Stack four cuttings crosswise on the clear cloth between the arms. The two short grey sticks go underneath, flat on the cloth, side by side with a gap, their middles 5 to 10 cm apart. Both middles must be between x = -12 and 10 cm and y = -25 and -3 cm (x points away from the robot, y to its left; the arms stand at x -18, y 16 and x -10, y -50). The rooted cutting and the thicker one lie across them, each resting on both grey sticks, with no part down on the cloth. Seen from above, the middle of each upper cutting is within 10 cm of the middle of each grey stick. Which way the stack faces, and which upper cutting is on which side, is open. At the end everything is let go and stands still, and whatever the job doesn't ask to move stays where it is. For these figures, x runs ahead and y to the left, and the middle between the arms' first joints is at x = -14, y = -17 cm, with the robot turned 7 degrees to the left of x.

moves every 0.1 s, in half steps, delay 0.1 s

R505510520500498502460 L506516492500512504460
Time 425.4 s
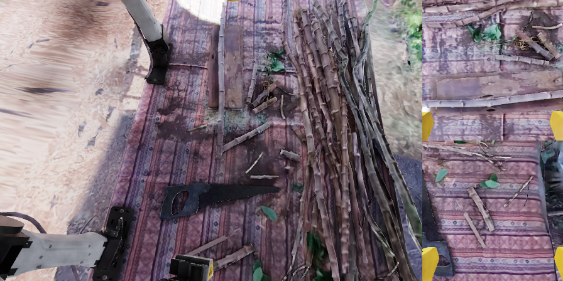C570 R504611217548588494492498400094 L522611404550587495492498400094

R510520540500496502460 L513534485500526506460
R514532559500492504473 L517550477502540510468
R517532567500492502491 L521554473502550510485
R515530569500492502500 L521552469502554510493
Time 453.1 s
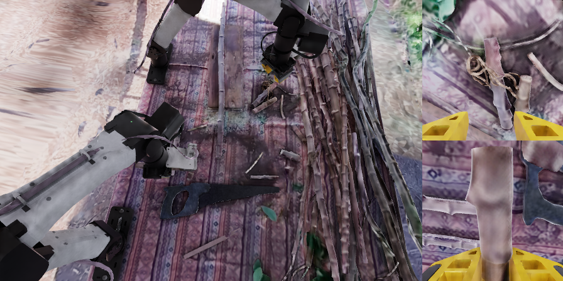C570 R471663287504600498505498400018 L556664371508600505560499420036

R490502548504522490490 L537496528502478496500
R498504540506518490490 L523490517502488496500
R502506536505514488490 L510488510502492498500
R499512532504510490490 L508488508
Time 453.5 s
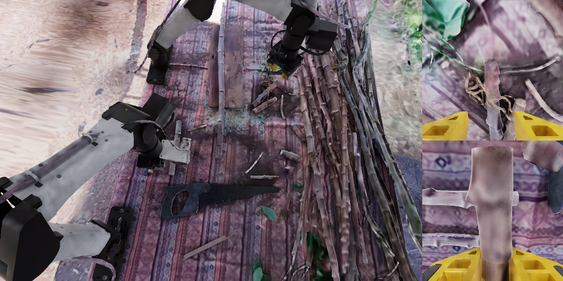C570 R466668294504600497495497400018 L562665375507600506571499429036

R497514522502510492490 L506490510
R501508512500508492490 L504490510
R500510504498506492490 L504490510
R502512502498504492490 L506492508
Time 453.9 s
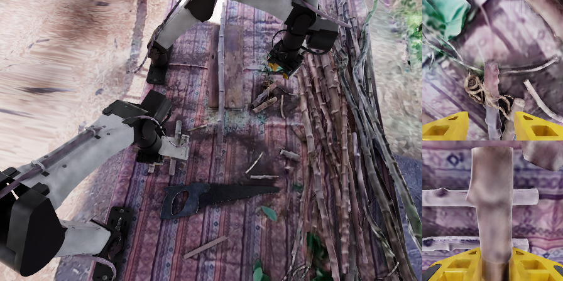C570 R465670298505600499492499400018 L562665375507600506571499430036

R504514500498502492490 L504496506
R504514500498502494490 L502498504
R502514500498502494490
R502514500498502494490
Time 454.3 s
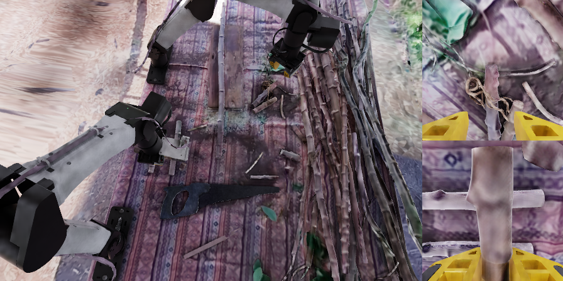C570 R465673298506600499491499400018 L563664376508599507572499431036

R502508500498500494490
R502502500498500494490
R502498500498500492490
R502498500498500492490
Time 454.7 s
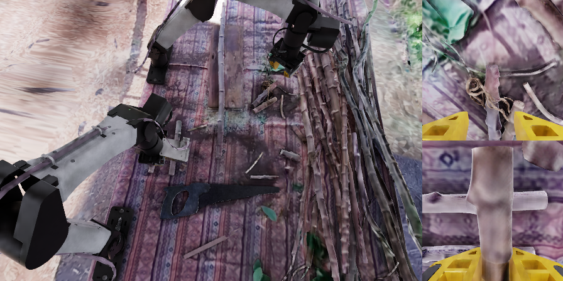C570 R465675298505600498490499400018 L563664376507599507572500431036

R504496500498500494490
R506496500498500494490
R504496500500500494490
R504496500
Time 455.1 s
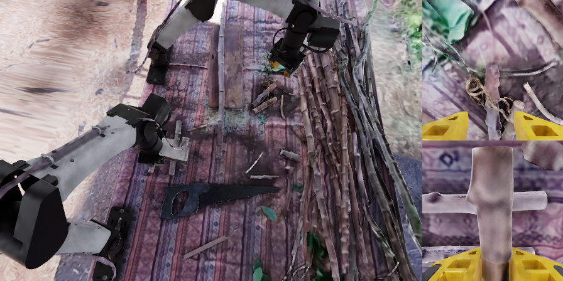C570 R465675298507600498490498400018 L563664376507599507572499431036

hold
hold
hold
hold
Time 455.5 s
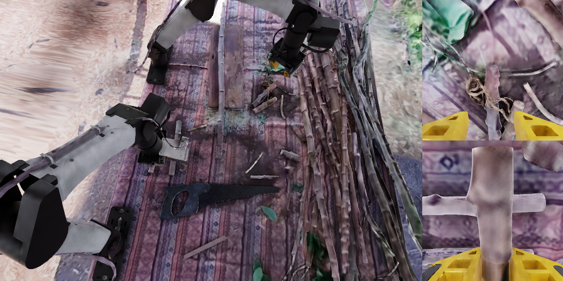C570 R465675298508600497490498400018 L563664376507599507572499431036

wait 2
R496512504 L496526502500502498506
R492524504 L492550504500504498506
R492532500 L486572509
R496536494 L488566508
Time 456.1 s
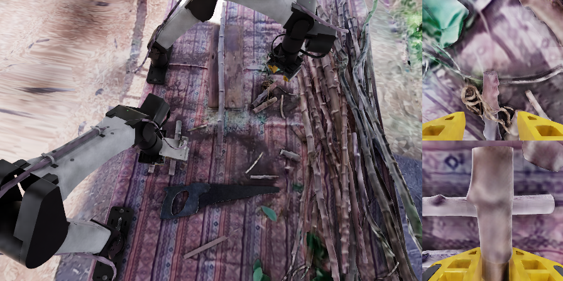C570 R465677299509600500491501400018 L563671376507599507572500431041

R498532494 L496558508
R498530492494502502490 L494560506
R498520494494502502490 L494550504
R500516494494500502490 L496544504
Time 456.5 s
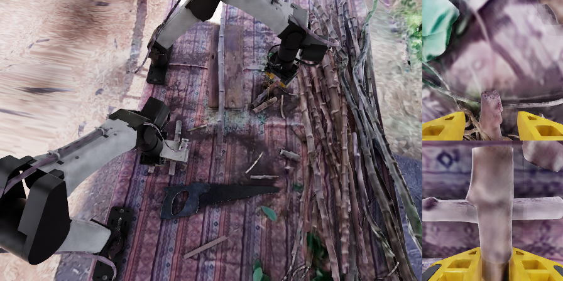C570 R465680299510600500490501400018 L564679377510599507572498431041

R500512494 L494532502500502506500
R500512494 L492522502
R500512496 L494512500
R500512496 L496508498
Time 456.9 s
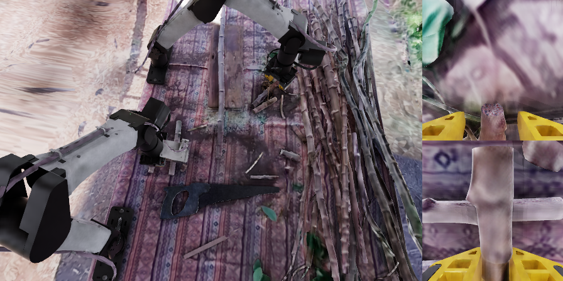C570 R465681299509600499490500401017 L564684377508599507572499431041

R500508496 L496508500
L496508500
R500502498500500500522 L496508500
R500502498500500500522 L494508498
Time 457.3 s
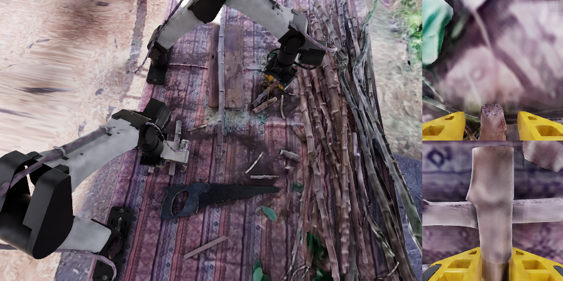C570 R465682299509600498490499401020 L564684377508599507572499431041

R500502498500500500515 L494506498
L496504498
hold
hold
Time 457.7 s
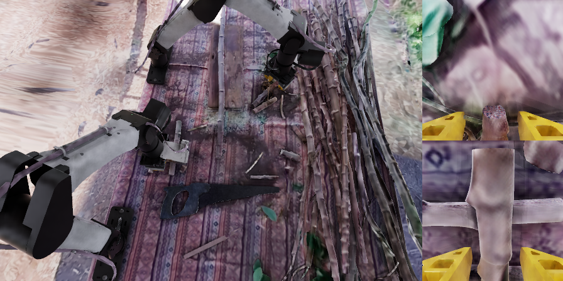C570 R465682299509600498490499401038 L564685377507599507572500430041

L498508498
L500516498
R500476500 L498514498500500500465
R500454500 L498510498500500500465
R500426506 L492510500500500504486
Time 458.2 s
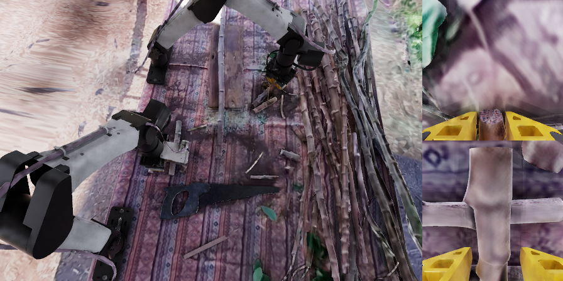C570 R464682297508600496490496401038 L565685377509599507572498430018

R507400524510500496500 L492510500500500504492
R509388522514500489500 L492510500500500504492
R510392512511500486500 L492510500500500504492
R516402491509500484500 L492510500
